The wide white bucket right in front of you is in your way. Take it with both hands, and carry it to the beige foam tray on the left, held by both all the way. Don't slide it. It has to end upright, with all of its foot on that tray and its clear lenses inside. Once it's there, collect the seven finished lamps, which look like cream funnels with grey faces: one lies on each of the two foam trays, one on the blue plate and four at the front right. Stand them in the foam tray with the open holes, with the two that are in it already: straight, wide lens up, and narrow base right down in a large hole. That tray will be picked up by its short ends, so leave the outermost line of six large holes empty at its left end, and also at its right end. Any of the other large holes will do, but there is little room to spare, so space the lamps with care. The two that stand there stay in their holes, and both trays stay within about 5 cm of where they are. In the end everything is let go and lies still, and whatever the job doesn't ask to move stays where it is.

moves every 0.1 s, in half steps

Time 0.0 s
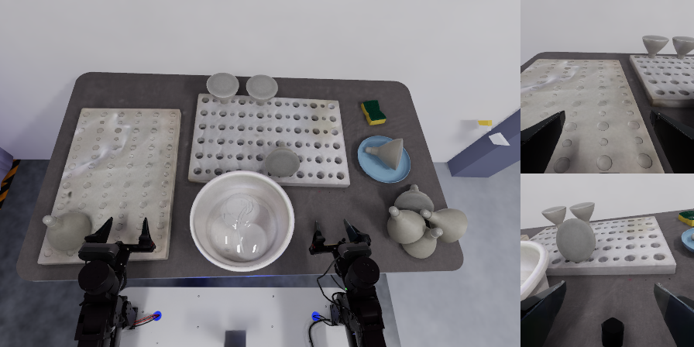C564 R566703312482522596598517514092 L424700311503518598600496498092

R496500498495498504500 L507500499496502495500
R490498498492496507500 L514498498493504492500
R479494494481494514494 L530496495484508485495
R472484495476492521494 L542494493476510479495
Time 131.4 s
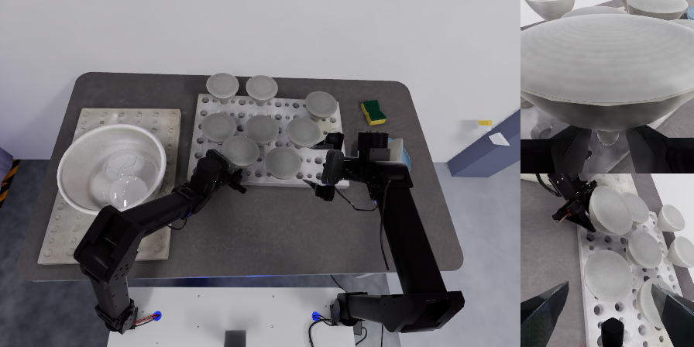C564 R544673343438566542519460590087 L498712360554549569579500439033

R521508511487520506495 L508512506
R522506513487522506495 L507512505
R523508514487522506500 L507516505
R516504510493514504500 L504512502
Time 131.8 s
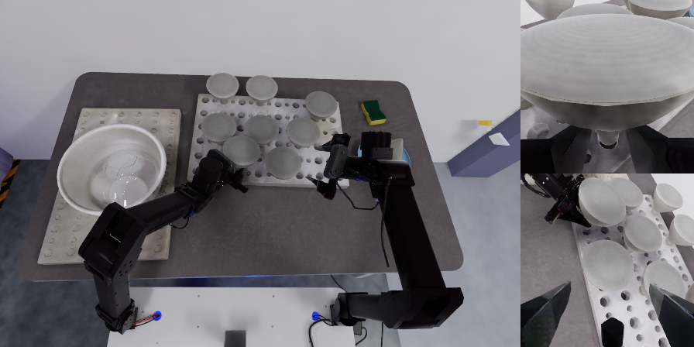C564 R548675344441568544532470590082 L499714361553549569579500439033

R512500508495512504500 L503508500
R514502509494512502500 L503504500
R515504511494512502500 L503504500
R515504511494512502500 L502506499
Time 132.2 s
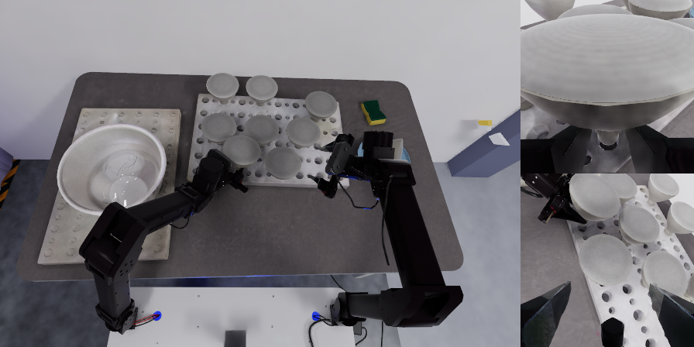C564 R550676345443569545539475589082 L499714361554548569579500439033

R515502511493514504500 L502508499
R512500508494512502500 L502506499
R507498505498506501500 L502504499
R504496505
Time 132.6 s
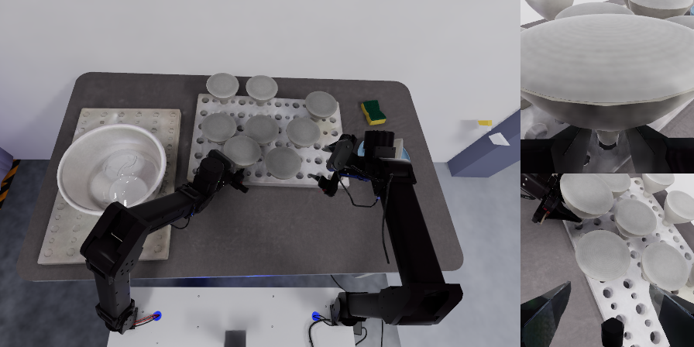C564 R552677346445570545545479587082 L499714361553549569579500439033

R503496503
R503496503
R503496503
R500496503
R500496503
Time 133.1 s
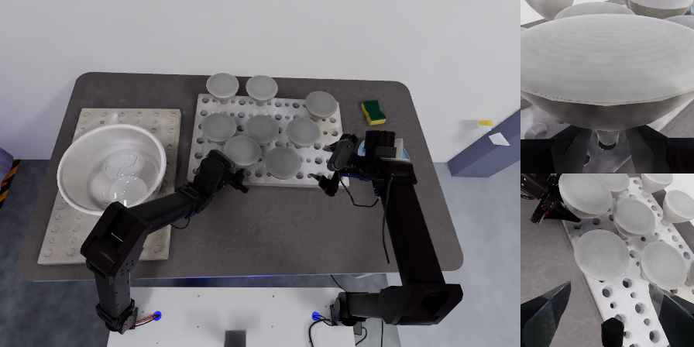C564 R552677346445570546545479587082 L499714361553549569579500439033

R498496501
hold
hold
R514506507493512504500
R529512515484528509500
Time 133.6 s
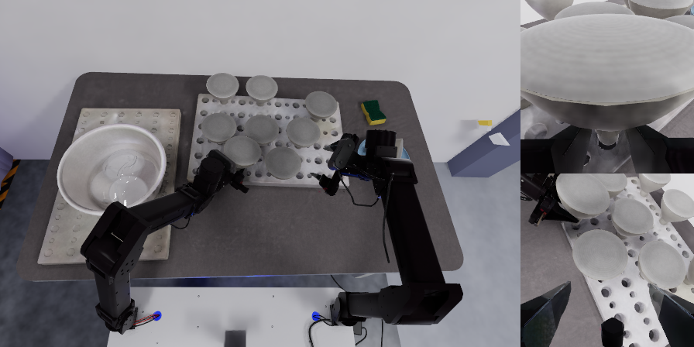C564 R554677347446570547549481585082 L499714361553549569579500439033

R538518520478538511500
R540518518478540511500
R540518518479540513500
R540518518479542513500
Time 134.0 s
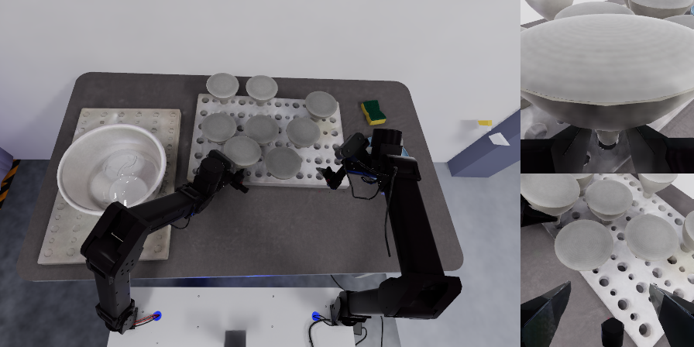C564 R561681350452573549569496572082 L499714361553549569579500439033

R540518518480542510495
R540518518480542510495
R541518520481542512500
R541518520482542513500
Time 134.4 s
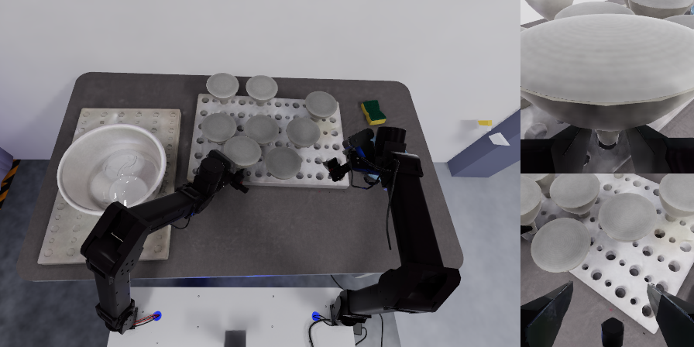C564 R568684353460576551585509552078 L499714361553549569579500439033

R541518520482542513500
R541518520482542513500
R540518518484544512500
R541518517484544512500
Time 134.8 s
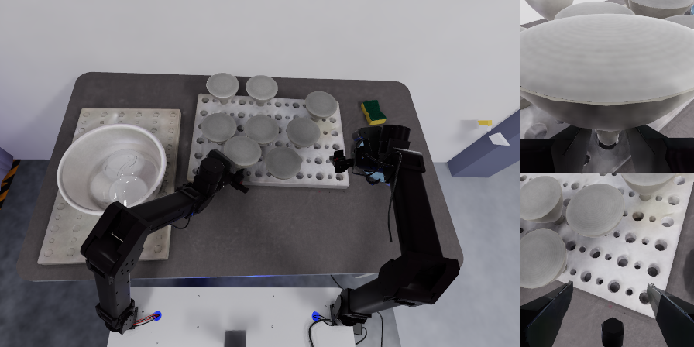C564 R575688356467579552594521527078 L499714361553549569579500439033

R543518518485544513495
R544518520485544513495
R541518520486544512500
R543518518486544512500
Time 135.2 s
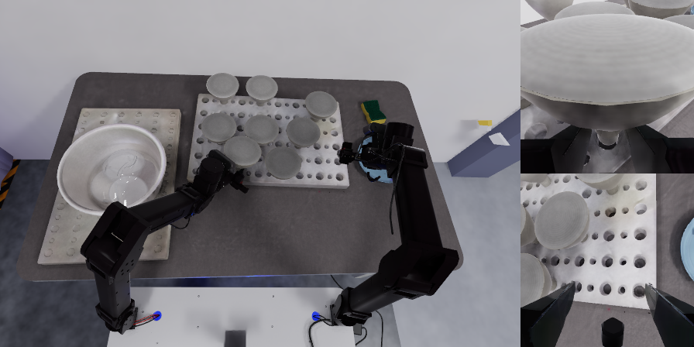C564 R582691359474581552595531500073 L499714361553549569579500439033

R543518518488544511500
R544518517488544511500
R543518518488544511500
R546518519486546512500
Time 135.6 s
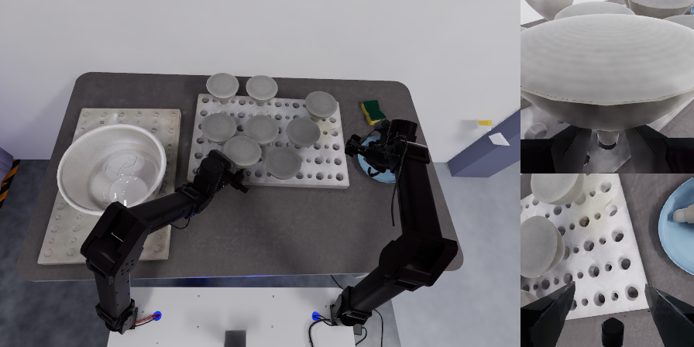C564 R589694363481583552589537473073 L499714361553549569579500439033

R544520517486546512500
R543522513486546512500
R543522513489546512495
R543522513491546511495
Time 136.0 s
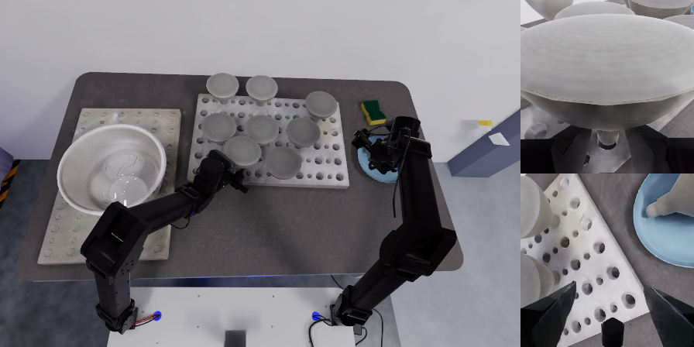C564 R596698366488586550574541447070 L499714361553549569579500439033

R544522514491546511500
R544520517492546509500
R546520516489546509500
R544520514489548509500
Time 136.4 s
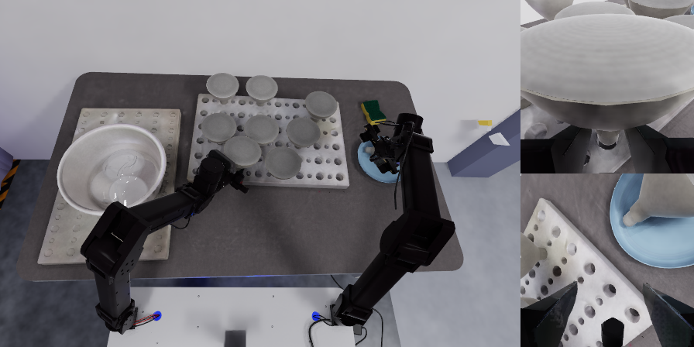C564 R603701369495587548554543428069 L499714361553549569579500439033

R545524511489548509500
R546524510489548509500
R546524510492548509495
R545524509494548508495
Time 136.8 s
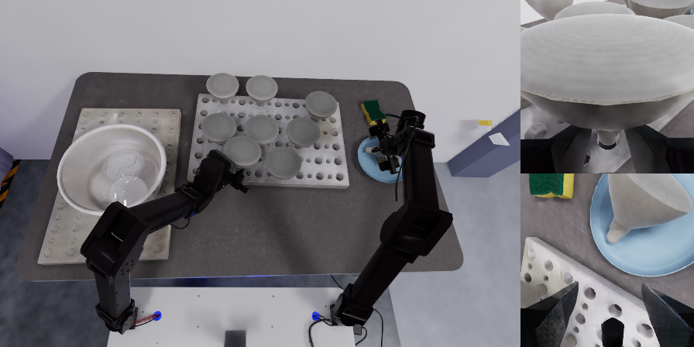C564 R610704373502589546528543414065 L499714361553549569579500439033

R546524510492548507500
R546524510491548508500
R541528507491544508500
R535528504492538507500
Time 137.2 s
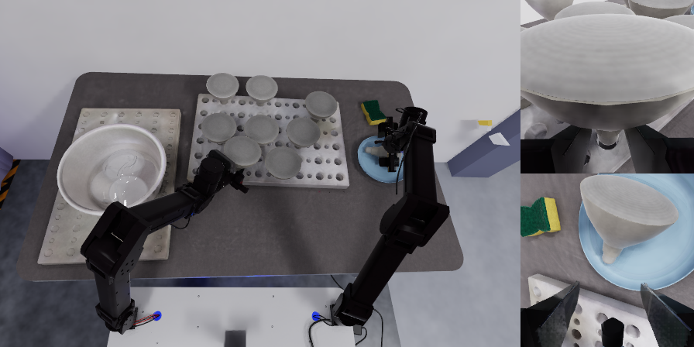C564 R616707376508590542502542409064 L499714361553549569579500439033

R528526502493530504500
R523518499494520500500
R516520497493512498500
R514520498495510497500
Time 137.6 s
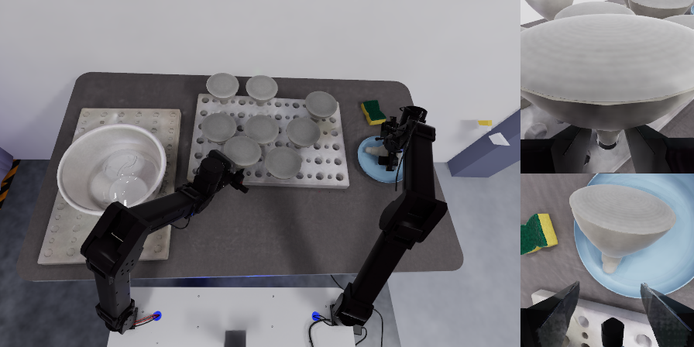C564 R619709377510591540492541409064 L499714361553549569579500439033

R511524498495508497500
R513524499495508497500
R511524501496506498500
R510522499496506498500
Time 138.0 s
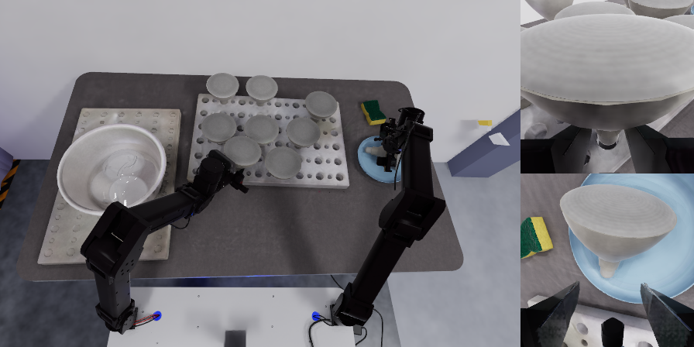C564 R619712378510591539489540409064 L499714361553549569579500439033

R510514499497506497500
R510512496496504495500
R509510495496504495500
R508510493495504497500
R508510493495502497500
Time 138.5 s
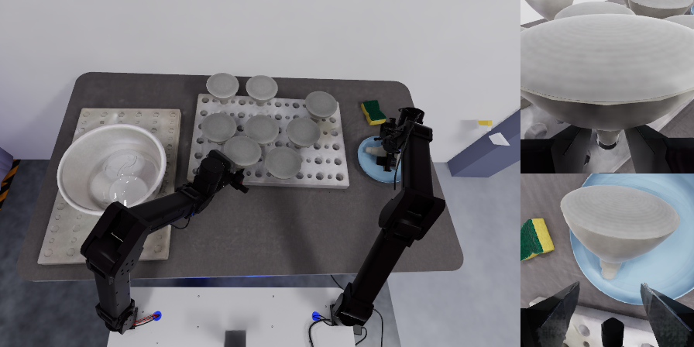C564 R619713379510591539488541409064 L499714361553549569579500439033

R508512493495502497500
R506508495
R505504496
R503502497
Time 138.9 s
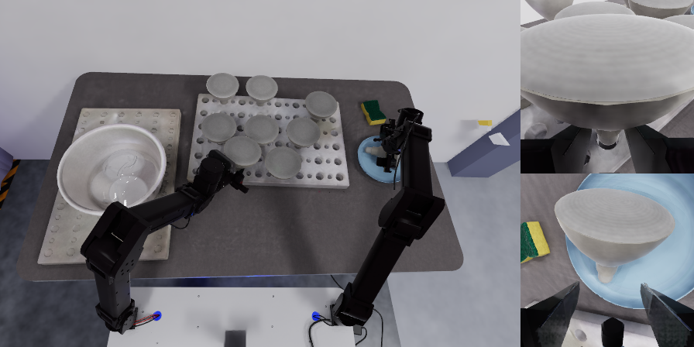C564 R620714378512592538488539409064 L499714361553549569579500439033

hold
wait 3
R501510504500504497495 L499510498498500501490
R504520507499508496495 L497518500
R504538520498514494491 L497524500
